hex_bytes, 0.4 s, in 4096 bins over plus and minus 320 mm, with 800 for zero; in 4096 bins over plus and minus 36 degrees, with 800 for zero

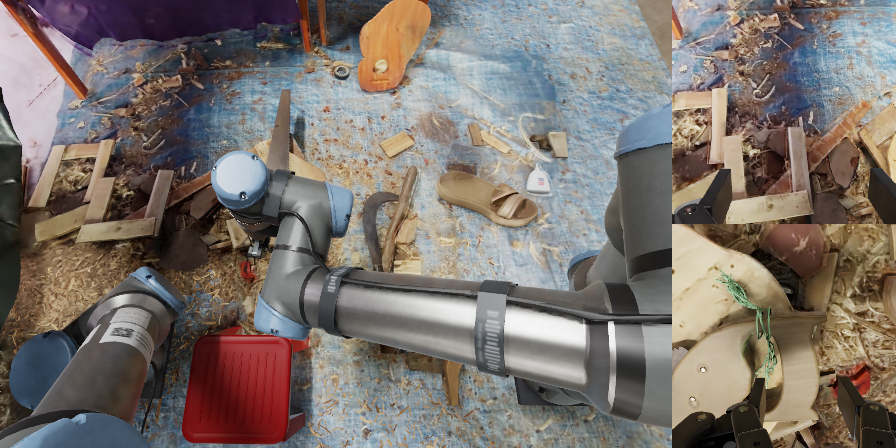R -161 667 202, -9 99 4, -17 3 -99, 51. L -522 347 313, 3 89 45, 100 -3 -1, 87. Camera 814, -1 95 32, 100 1 0

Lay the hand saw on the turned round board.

7F07FD7677FF800800000800800800800800800000
